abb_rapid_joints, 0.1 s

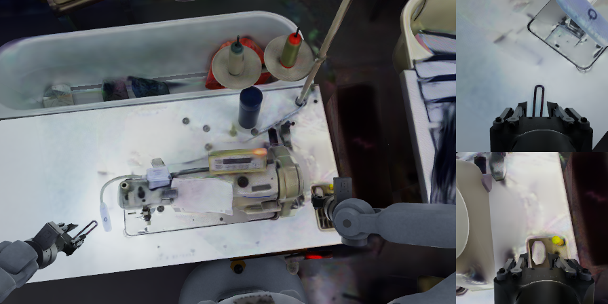R joints -153 -26 67 127 123 4 51, 323 -271 24, 34 -3 -94, -10 -100 0, 34. L joints 94 31 9 -111 -69 -2 7, 300 460 53, 29 -15 -94, -74 -67 -12, 35. Camera 179 35 1170, 27 -3 -96, -12 -99 0
T_ROB_R: MoveAbsJ [-153.2,-26.1,67.1,127.4,123.2,3.6,50.7], vmax, fine, tool0;
T_ROB_R: g_MoveTo 34.5;
T_ROB_L: MoveAbsJ [94.4,31.1,8.8,-111.4,-68.6,-2.1,6.7], vmax, fine, tool0;
T_ROB_L: g_MoveTo 35.3;

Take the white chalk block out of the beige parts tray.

T_ROB_R: MoveAbsJ [-153.2,-26.7,66.8,127.0,123.3,4.0,50.4], vmax, fine, tool0;
T_ROB_R: g_MoveTo 33.9;
T_ROB_L: MoveAbsJ [92.5,33.2,10.9,-112.8,-69.4,-3.1,7.4], vmax, fine, tool0;
T_ROB_L: g_MoveTo 35.9;
